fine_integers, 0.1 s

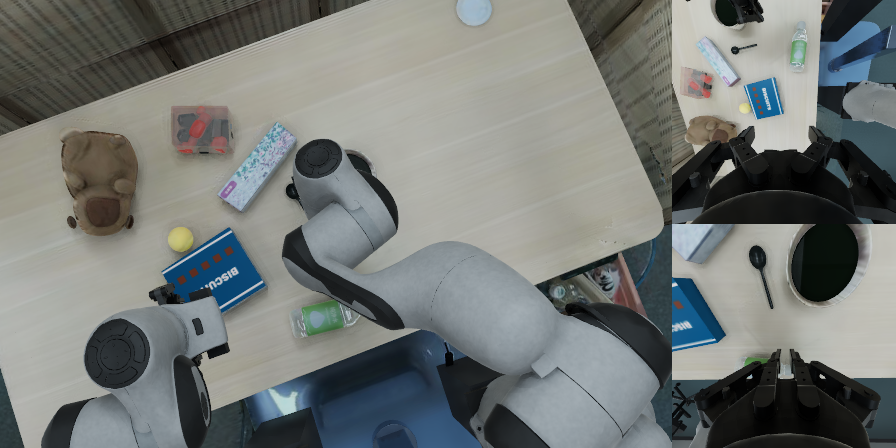R 423 -16 129, -26 -1 -96, 4 -100 0, 14. L 339 258 329, 5 1 -100, -100 -2 -5, 85. Camera 298 20 1326, 13 -3 -99, -30 -95 -1
42275,-1627,12917,31115,705,-4189,1448,33906,25823,32884,-22132,21746,-418,8493

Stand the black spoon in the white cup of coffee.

45379,-111,11131,31368,1676,-767,3559,33906,25823,32883,-22132,21747,-418,8493
